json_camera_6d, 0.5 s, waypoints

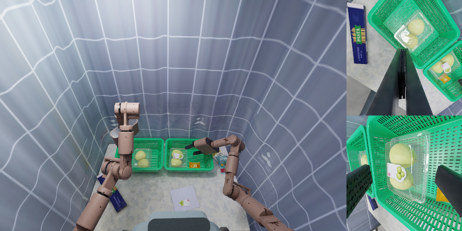R 123 245 1284, -70 32 64, 69 54 49, 82. L -250 167 1064, -3 60 80, 68 -58 45, 0. Camera 1229, 3 -69 -72
{"right": {"position": [0.123, 0.245, 1.284], "rotation": [0.189, -0.782, 0.594, 0.690, 0.536, 0.487], "gripper": 0.082}, "left": {"position": [-0.250, 0.167, 1.064], "rotation": [-0.732, -0.556, 0.393, 0.681, -0.575, 0.454], "gripper": 0.000}}

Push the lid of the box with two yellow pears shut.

{"right": {"position": [0.123, 0.245, 1.284], "rotation": [0.189, -0.782, 0.594, 0.690, 0.536, 0.487], "gripper": 0.082}, "left": {"position": [-0.288, 0.198, 1.195], "rotation": [-0.570, -0.690, 0.447, 0.798, -0.334, 0.502], "gripper": 0.000}}
